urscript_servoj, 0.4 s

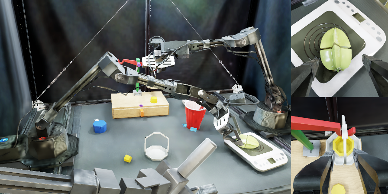R joints -19 27 -19 -50 73 88, 312 -11 203, 77 -4 -64, -6 -100 -1, 24. L joints -6 47 -29 -39 29 50, -142 -214 69, -39 -66 -64, -86 51 0, 62. Camera -745 287 525, 90 -21 -39, -23 -97 1
servoj([-0.3246, 0.4721, -0.3391, -0.8760, 1.2747, 1.5284]) # right
rq_move(157) # right
servoj([-0.0963, 0.8284, -0.5068, -0.6773, 0.5090, 0.8760]) # left
rq_move(5) # left

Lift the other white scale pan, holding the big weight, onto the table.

servoj([-0.3297, 0.4807, -0.3283, -0.8821, 1.2713, 1.5403]) # right
rq_move(158) # right
servoj([-0.0897, 0.8041, -0.4932, -0.6840, 0.5036, 0.8852]) # left
rq_move(2) # left
